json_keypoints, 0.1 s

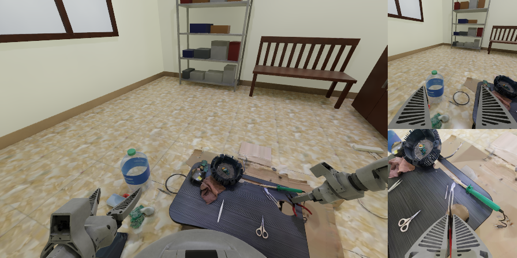R 445 -434 86, 31 34 -89, 44 -88 -19, 7. L 341 254 294, 94 -1 -34, 0 -100 3, 119. Base. Camera 37 26 727, 84 -1 -55, -1 -100 1
{"right": {"points": [407.7, -474.8, 192.9, 438.8, -422.0, 88.8, 450.6, -445.7, 83.8]}, "left": {"points": [227.6, 254.8, 334.6, 340.8, 184.2, 296.7, 340.5, 323.1, 292.1]}, "base": [0.0, 0.0, 0.000]}

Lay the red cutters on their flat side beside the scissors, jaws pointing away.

{"right": {"points": [405.5, -468.9, 194.1, 436.0, -417.0, 89.8, 442.8, -436.0, 84.4]}, "left": {"points": [227.6, 254.8, 334.6, 340.8, 184.2, 296.6, 340.5, 323.1, 292.0]}}
